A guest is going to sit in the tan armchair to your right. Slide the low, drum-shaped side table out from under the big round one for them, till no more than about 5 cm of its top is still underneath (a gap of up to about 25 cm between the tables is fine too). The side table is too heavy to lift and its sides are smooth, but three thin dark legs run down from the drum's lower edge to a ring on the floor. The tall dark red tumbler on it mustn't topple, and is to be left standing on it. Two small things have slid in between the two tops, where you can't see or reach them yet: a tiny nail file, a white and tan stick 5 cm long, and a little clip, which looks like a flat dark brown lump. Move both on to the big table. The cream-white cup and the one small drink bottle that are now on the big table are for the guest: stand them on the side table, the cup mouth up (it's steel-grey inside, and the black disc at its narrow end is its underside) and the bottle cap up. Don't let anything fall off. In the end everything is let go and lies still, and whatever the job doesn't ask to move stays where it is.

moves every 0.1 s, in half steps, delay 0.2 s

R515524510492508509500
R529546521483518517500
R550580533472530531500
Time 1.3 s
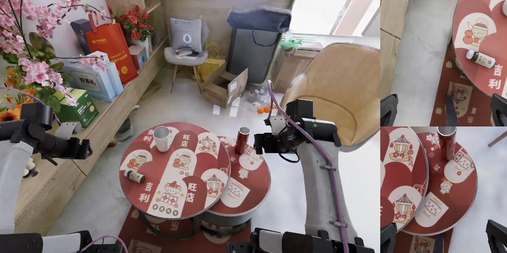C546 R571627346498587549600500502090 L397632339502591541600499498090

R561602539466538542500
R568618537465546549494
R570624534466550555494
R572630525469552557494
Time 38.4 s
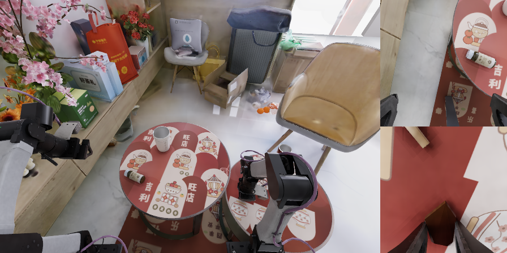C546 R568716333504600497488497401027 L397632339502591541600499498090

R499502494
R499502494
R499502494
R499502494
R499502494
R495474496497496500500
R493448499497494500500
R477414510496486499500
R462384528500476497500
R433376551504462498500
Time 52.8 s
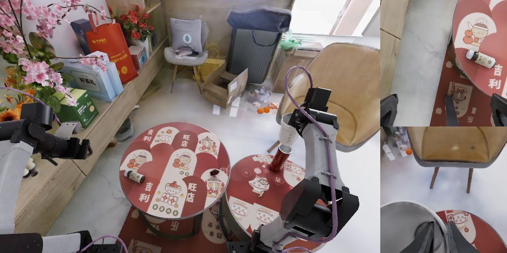C546 R623622369555562556575491435014 L397632339502591541600499498090

R604434394533530475490
R591458404530526478490
R582476415528524479490
R564500434527518483490
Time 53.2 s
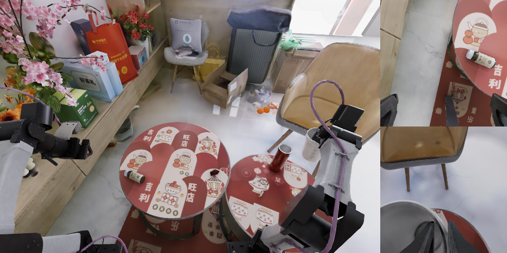C546 R642629349565562543561490421014 L397632339502591541600499498090

R550516451524514486490
R531530474525508492490
R519538492525504492490
R510542510525502495490
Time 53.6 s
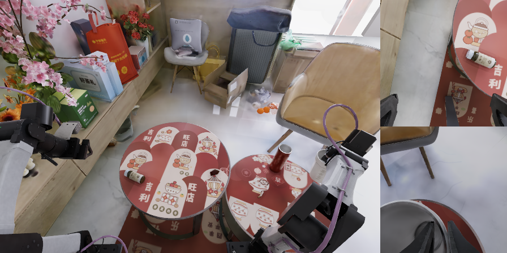C546 R649648336564569533552492415013 L397632339502591541600499498090

R505550519524502496490
R508536525525502495490
R511520527527502489490
R520496529528502481490
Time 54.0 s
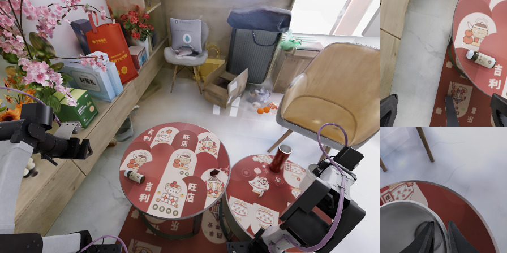C546 R646669334556577531553496415013 L397632339502591541600499498090

R526480531529502477490
R530456532527502476490
R532438531527502476490
R530428530526502475490
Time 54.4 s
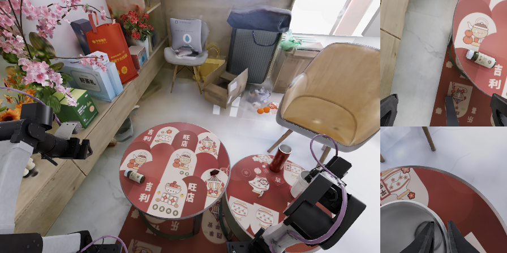C546 R644680333554578531552498415013 L397632339502591541600499498090

R527428527524502476490
R524432524523502478490
R522434523522502479490
R521438519521500481490
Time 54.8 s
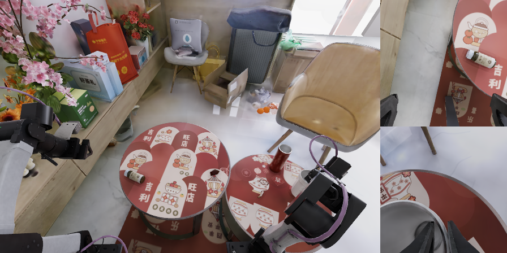C546 R646678335556576533552499415013 L397632339502591541600499498090

R517444517518500484490
R513458513513500487490
R509478508506500492490
R503494503
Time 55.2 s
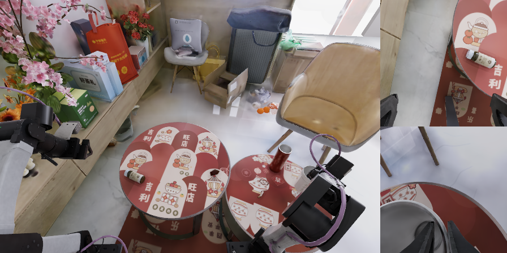C546 R648671337561569539552502415013 L397632339502591541600499498090

hold
hold
hold
hold
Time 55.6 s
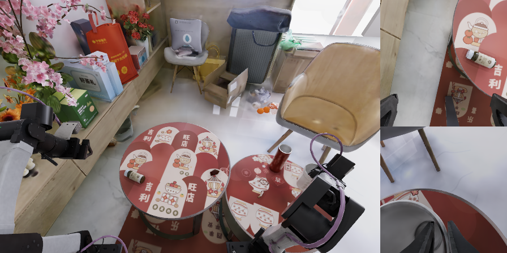C546 R648670337562567540552502415013 L397632339502591541600499498090

R500522500
R500540500
R501554498
R503562500
R504554501
R505542504
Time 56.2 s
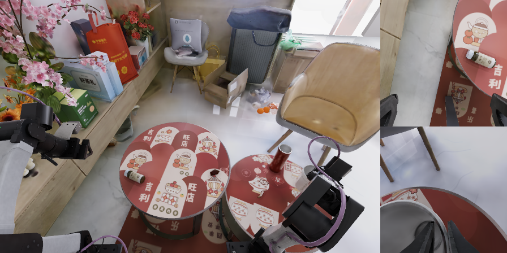C546 R648676337562568539552502415013 L397632339502591541600499498090

R506530505
R506528505
R504524501
R503522500
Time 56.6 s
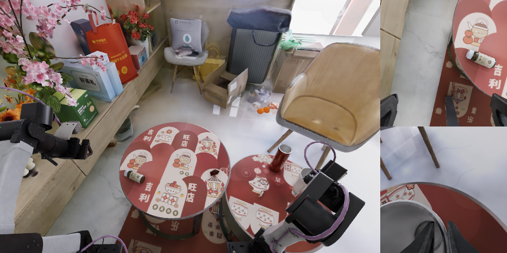C546 R648680337563567540552502415013 L397632339502591541600499498090

R501518498
R500518500
R498520499497500503528
R498520499496500505528
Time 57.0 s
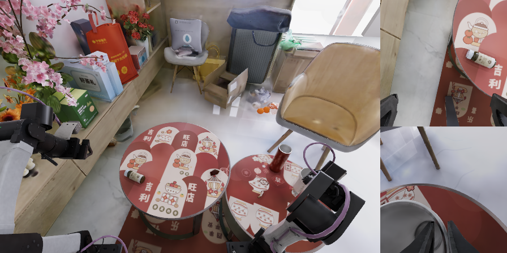C546 R648680337563566540552502415013 L397632339502591541600499498090

R497520497496500505522
R492524494494500508500
R492522494494500508500
R492514494495500506500
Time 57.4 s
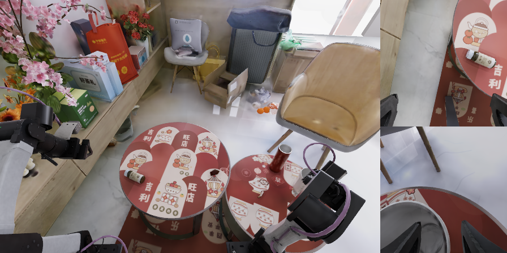C546 R649681338564565541552502415040 L397632339502591541600499498090

R492512494496500505500
R494508495
R495506496
R497506497
